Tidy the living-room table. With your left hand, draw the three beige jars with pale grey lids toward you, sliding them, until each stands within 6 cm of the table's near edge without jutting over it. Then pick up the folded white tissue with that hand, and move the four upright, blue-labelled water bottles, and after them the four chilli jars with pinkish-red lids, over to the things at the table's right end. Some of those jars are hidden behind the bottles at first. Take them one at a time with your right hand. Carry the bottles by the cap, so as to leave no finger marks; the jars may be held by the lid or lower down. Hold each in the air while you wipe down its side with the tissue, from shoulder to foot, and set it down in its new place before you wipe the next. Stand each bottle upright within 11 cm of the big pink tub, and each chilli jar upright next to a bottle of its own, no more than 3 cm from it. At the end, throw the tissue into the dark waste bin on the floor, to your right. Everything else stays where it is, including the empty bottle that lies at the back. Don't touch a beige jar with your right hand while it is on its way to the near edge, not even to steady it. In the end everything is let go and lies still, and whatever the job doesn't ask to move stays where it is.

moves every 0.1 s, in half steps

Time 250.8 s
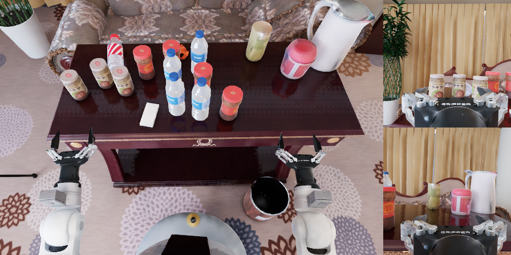C560 R588672346503498600600495496103e580685181 L408663346491492599599495509103e423677183

L502506506498502500500e492500505
L510520523494508498500e471502518
L520540547490518499500e441504539
L523556564484524501500e416500559
L516568575478528502500e400492576
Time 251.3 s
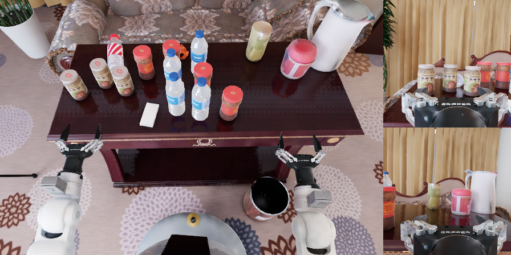C560 R588672346503498600600495496103e580685181 L412672356505501600600494495103e410676192

L507566582474530504500e389480589
L487562583472526506500e384464600
L466548581471522508500e386446604
L444534577471518512500e394430601
L423508570475514512500e405416596
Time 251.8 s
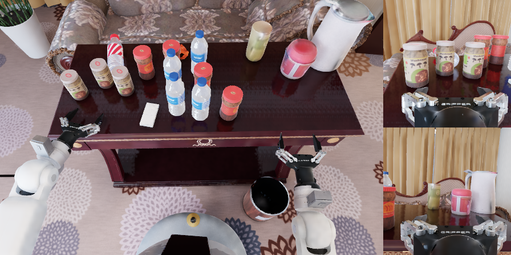C560 R588672346503498600600495496103e580685181 L406683377526527593596496474103e383664216

L412490559475508512500e420410583
L408472550479502512500e437412567
L417462539485500507500e454420552
L432466526488498505500e469436535
L457480514494498504500e484462519
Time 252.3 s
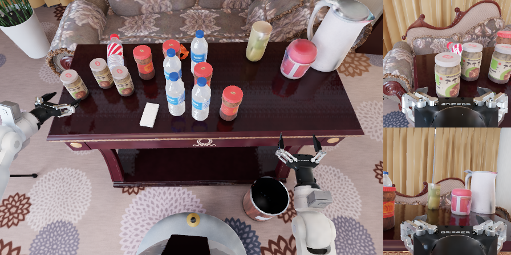C560 R588672346503498600600495496103e580685181 L387675387525542587596499473103e369645231

L484494505e495486506
hold
hold
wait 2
L505508518500500500494
L509518535500500500494
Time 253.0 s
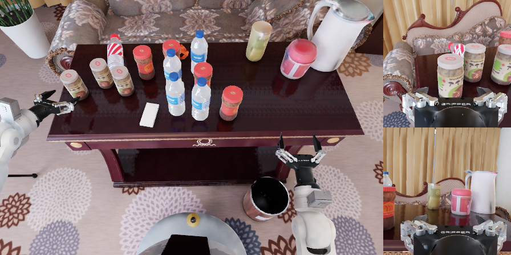C560 R588672346503498600600495496103e580685181 L387676390525542587596499472100e368643234

L507522540498500500488
L503520534498500500488
L502518528500500500488
L503514514500500500492
L503510512e499498512
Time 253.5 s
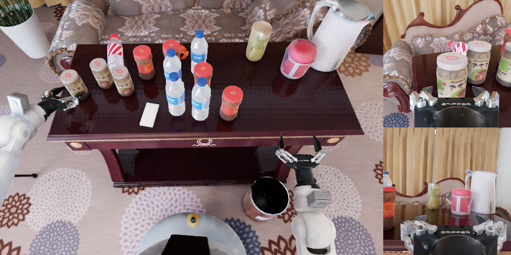C560 R588672346503498600600495496103e580685181 L389679397526542587596499472084e370646241

L503506514e499496514
L501508514
L501508514
L503510512
L503510512
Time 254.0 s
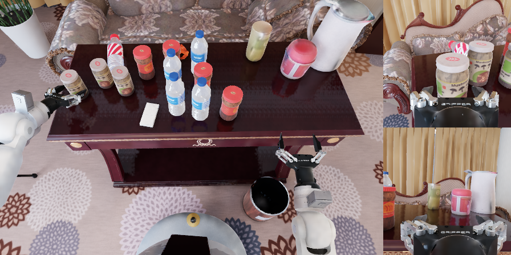C560 R588672346503498600600495496103e580685181 L390681400526542587596499472083e370647244

L503508510
L500506504498500500494
L500504500498500500494
L500502500500500500488
L500504500500500500488
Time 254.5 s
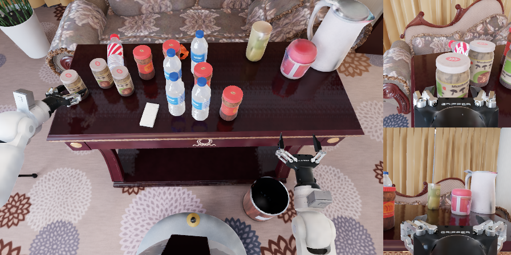C560 R588672346503498600600495496103e580685181 L390681401526542587596499472076e371648246

L500504500500500500488
L502502498500500500488
L502502498500500500488
L500500500500500500488
L500500500500500500494
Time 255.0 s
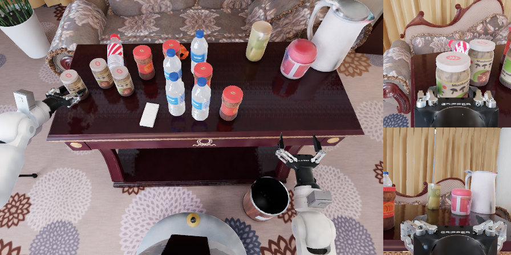C560 R588672346503498600600495496103e580685181 L390682401526543587596499472064e371648245

L500500500500500500494
L500500500500500500494
L500500500500500500504
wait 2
L499500486
L500500470
L498500452
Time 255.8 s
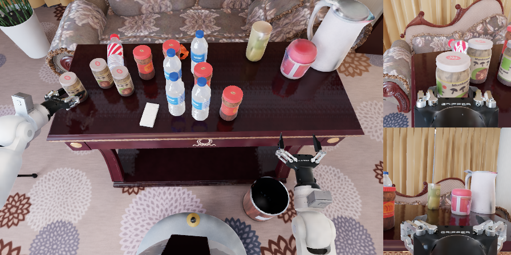C560 R588672346503498600600495496103e580685181 L389682397526542587596499472064e370646241

L499500442
L499500438
L501500436
L501500436
L501498436
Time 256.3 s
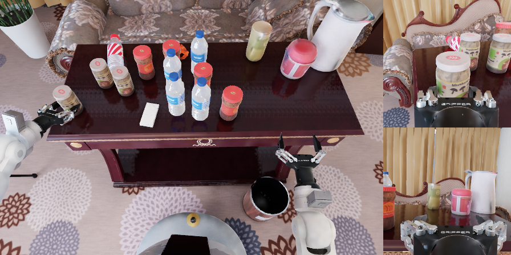C560 R588672346503498600600495496103e580685181 L388682381525543587596499472064e367639226

L501498440
L500498450
L501498462
L500498478
L503498482
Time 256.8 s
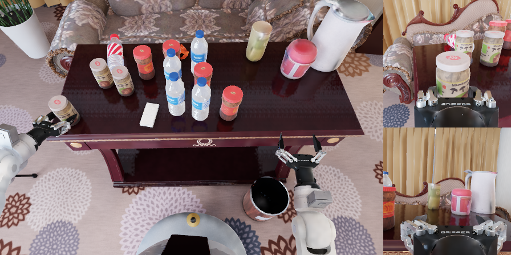C560 R588672346503498600600495496103e580685181 L388682371525543587596499472064e371645215

L500500480
L500498480
L501498484
L501498484
L501500484
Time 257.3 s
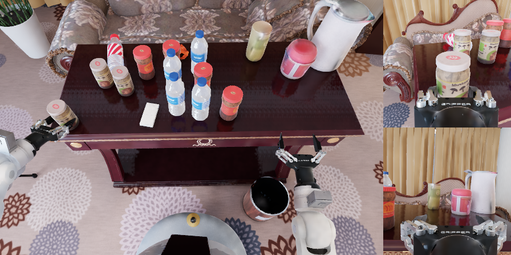C560 R588672346503498600600495496103e580685181 L388682366526543587596499472064e373646211

L499500486e501492486
L499498488e499490488
L500500494
hold
hold
hold
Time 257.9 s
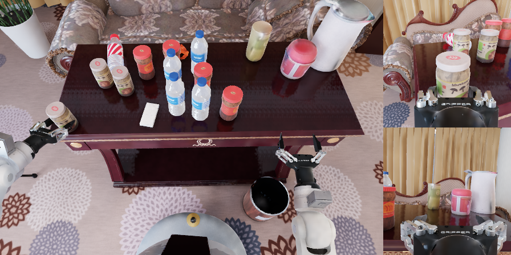C560 R588672346503498600600495496103e580685181 L388682365526543587596499472064e373646209

L500498500500500500514
L500498500500500500514
L500500500500500500511
hold
hold
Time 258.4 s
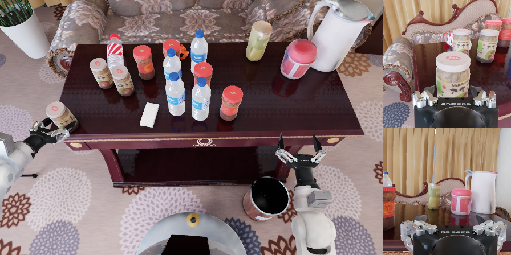C560 R588672346503498600600495496103e580685181 L388682365526543587596499472077e373645209

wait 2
L500472500
L500442500
L502408502
L504398502
L502406502502500500505e487470507
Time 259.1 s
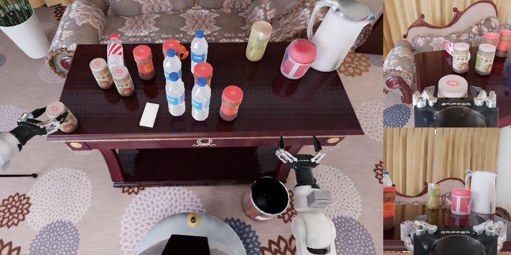C560 R588672346503498600600495496103e580685181 L388664364526543587596498472078e373644210

L502418502502500500505e484464505
L500458500
L500484502
hold
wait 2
L507498507502500502500e496494506
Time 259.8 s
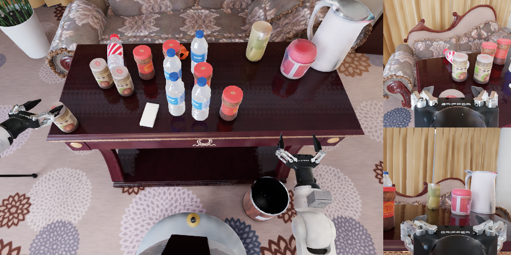C560 R588672346503498600600495496103e580685181 L388656365525542587596499473081e370639211

L524488526504502504500e488480521
L554478548508506503500e477462542
L580472568512508503500e471444563
L598478576512506503500e468430581
L613486577510504501500e474418596
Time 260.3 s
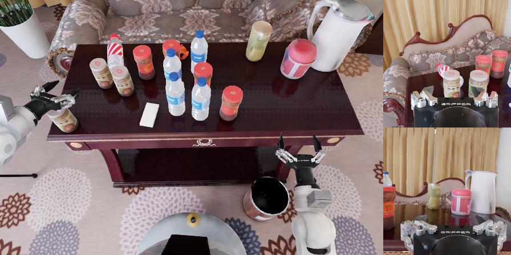C560 R588672346503498600600495496103e580685181 L405650381527534590595503470081e365627226

L622500570506502498500e481410610
L619520561502498496500e494408619
L608538549498492494500e508412626
L591560533494486495500e522414625
L568572517490482497500e536420620
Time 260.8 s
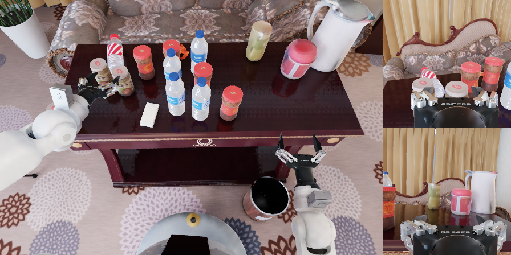C560 R588672346503498600600495496103e580685181 L430657395519533592598498480081e366604256

L548580502486480499500e543432609
L525578492486480503500e546444595
L513568485488482505500e544458577
L503554484492484505500e537470557
L503532488494490502500e523484534
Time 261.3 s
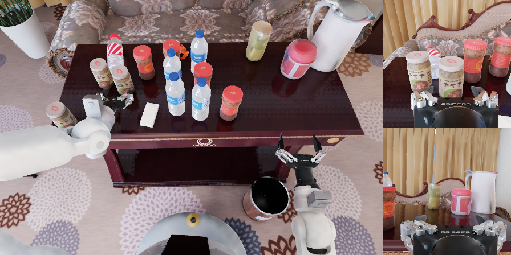C560 R588672346503498600600495496103e580685181 L435674393503542591600498498081e376592277

L502514494e509494511
hold
hold
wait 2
L499508518
L499516538
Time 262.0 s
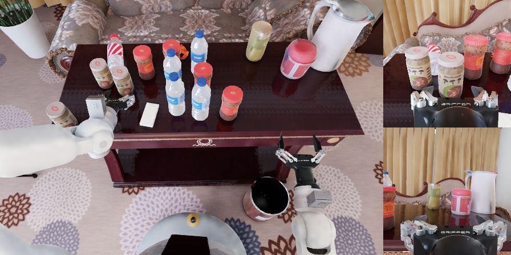C560 R588672346503498600600495496103e580685181 L435676393502543590600499499081e378591279

L498516544
L497512538
L496510530502500502500
L497506518
L499504516
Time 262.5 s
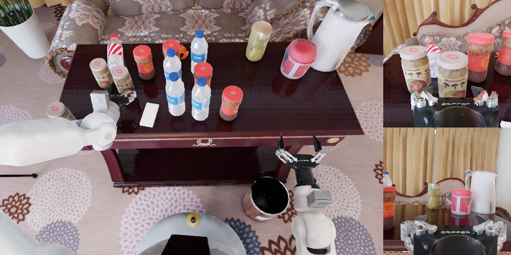C560 R588672346503498600600495496103e580685181 L434680401501543590600500499081e382593286

L501504518
L501504518
L499504516
L499504516
L499504514
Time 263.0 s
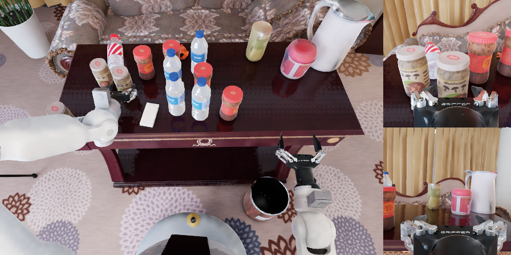C560 R588672346503498600600495496103e580685181 L434681405501543590600500499081e383593288

L501502512
L501500508502502498494
L502498504502502498494
L498498500500500500488
L500498502500500500488
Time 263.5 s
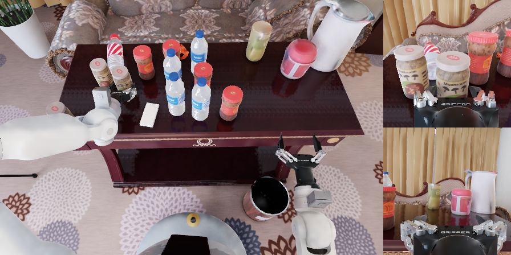C560 R588672346503498600600495496103e580685181 L435682406502543590600499498072e384594289

L500498502500500500488
L500498502500500500488
L500500500500500500488
L500500500500500500488
L500500500500500500494
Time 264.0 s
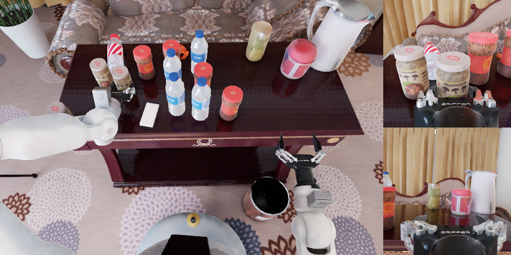C560 R588672346503498600600495496103e580685181 L435682406502542591600499498064e384594289

L500500500500500500494
L500500500500500500494
L500500500500500500504
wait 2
L499500486
L498500472
L498500456
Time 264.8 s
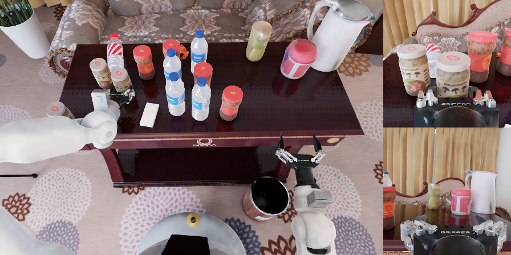C560 R588672346503498600600495496103e580685181 L434682403502542591600499498064e382594287

L500500446
L501500440
L501500436
L501500436
L501500438
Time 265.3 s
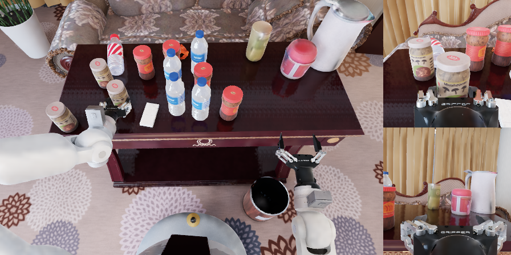C560 R588672346503498600600495496103e580685181 L433682388502542591600499498064e376594278

L501500438
L501500436
L503500462
L503500466
L499500462
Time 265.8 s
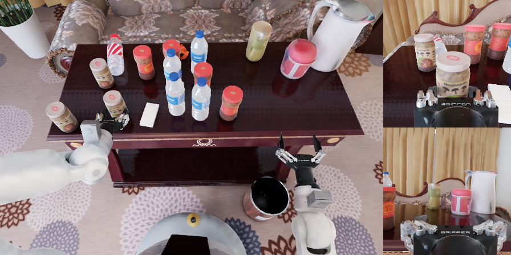C560 R588672346503498600600495496103e580685181 L433682376502542591600499498064e372596270

L501500462
L502500478
L502500480
L500500478
L500500480
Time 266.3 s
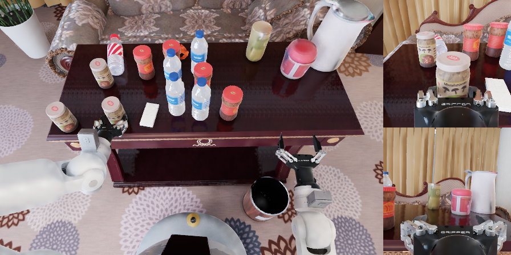C560 R588672346503498600600495496103e580685181 L433682370502542591600499498064e369598265

L501500484
L501500484
L501500482
L501500482
L501500488
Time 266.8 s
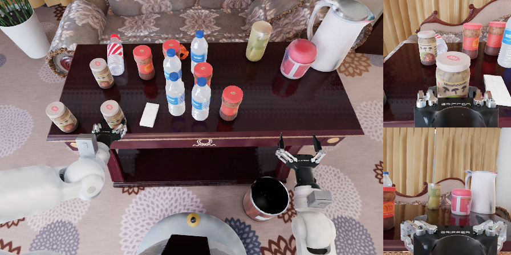C560 R588672346503498600600495496103e580685181 L432682366502542591600499498064e368599261

L502500494
hold
hold
hold
L500500500500500500514
L500500500500500500514
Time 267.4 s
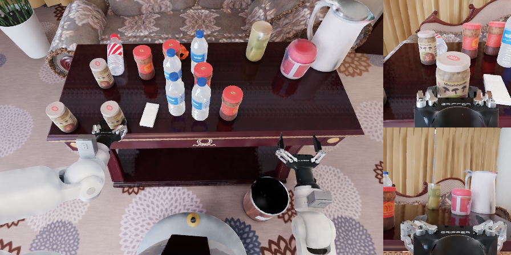C560 R588672346503498600600495496103e580685181 L433682366502542591600499498070e368599261

L500500500500500500511
hold
hold
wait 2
L500472500
L500444500
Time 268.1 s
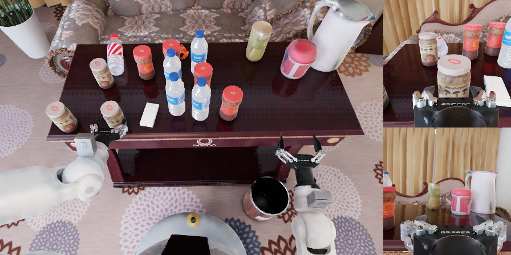C560 R588672346503498600600495496103e580685181 L432678366502543590600500498077e367600257

L504414502
L504402500
L506406500502500498506
L506420500502500498506
L502452502
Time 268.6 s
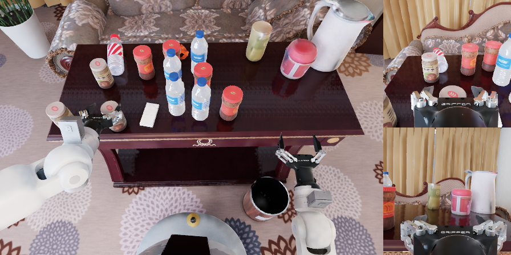C560 R588672346503498600600495496103e580685181 L432658365502543590600499498082e363608243

L500480502
L500500500
hold
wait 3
L493498517490510503500
L486494531482518505500
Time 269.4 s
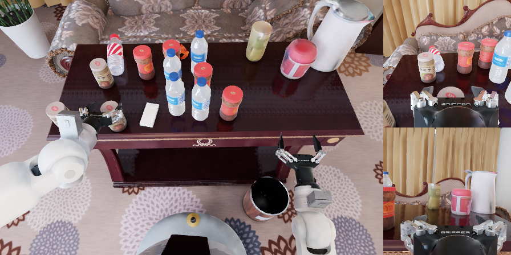C560 R588672346503498600600495496103e580685181 L433658367507548587600500492082e363609242

L470478551482518505500
L468480555479522508500
L461476561479522514500
L457476564481522516500
L455484564481522516500
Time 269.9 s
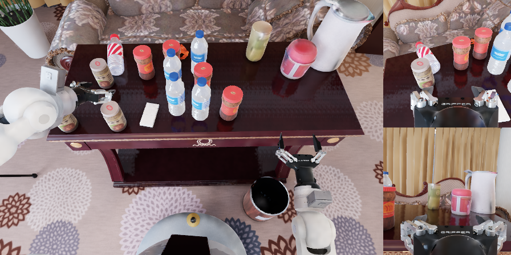C560 R588672346503498600600495496103e580685181 L429654378520564574595505470082e366594248

L453490564481522516500e551380558
L455494562481522514500e564382567
L451500558481522516500
L454506556479522516500
L460504555479522514500e586438595
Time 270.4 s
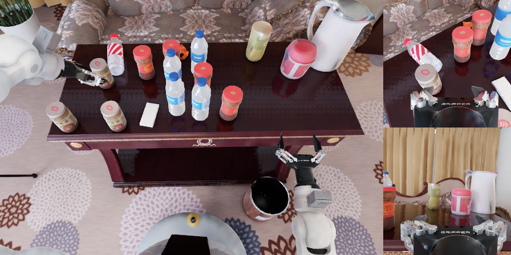C560 R588672346503498600600495496103e580685181 L421655392528581552583507444082e382570268

L461502559479522514500e597450603
L453506560479520516500
L465502541489510509500
L471500538493510507500
L479504534489516507500e562516569
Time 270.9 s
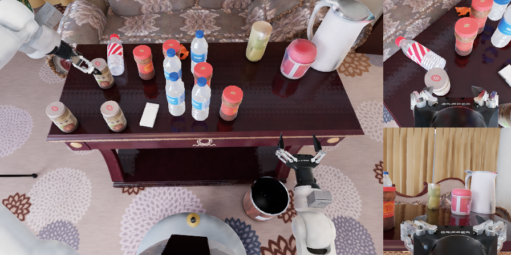C560 R588672346503498600600495496103e580685181 L415657402529590533571504430082e399566289

L475506538489512509500e564522571
L476498528495506506500
L480500522495506506500
L485502517492508505500
L488504521494508504500
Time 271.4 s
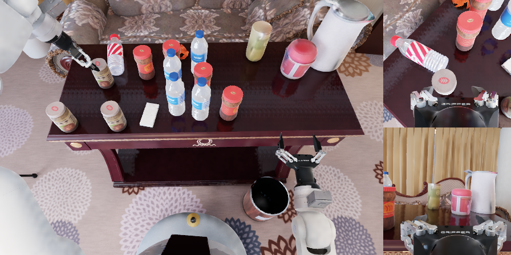C560 R588672346503498600600495496103e580685181 L412658408527593523564500423082e410573302

L484502519496506504500
L487500517496506504500
L489500515496506504500
L489502515496504504500
L491500511
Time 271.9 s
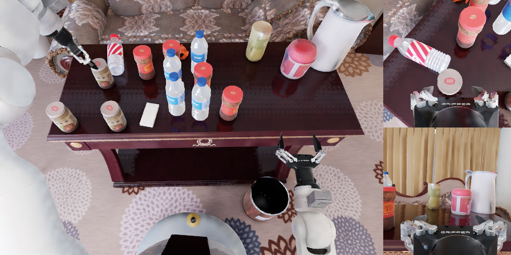C560 R588672346503498600600495496103e580685181 L411660411526595518560499420082e415581309

L493498507
L496496502
hold
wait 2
L502520504
L507538507
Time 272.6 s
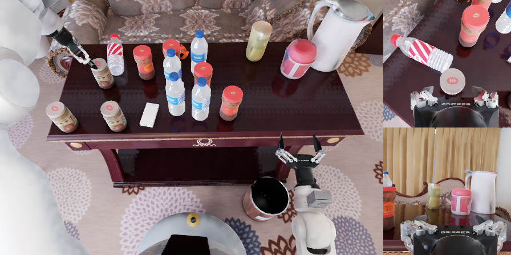C560 R588672346503498600600495496103e580685181 L410662412525595518561499420082e416583310

L513546507
L513538507
L510530505
L506516504
L506510504
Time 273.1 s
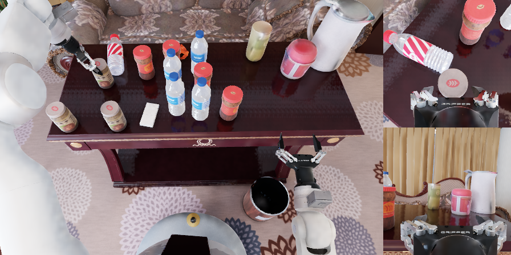C560 R588672346503498600600495496103e580685181 L411670413525595518560499420082e416587312

L508512505
L508516505
L506514505
L504514506500502500500
L504512506
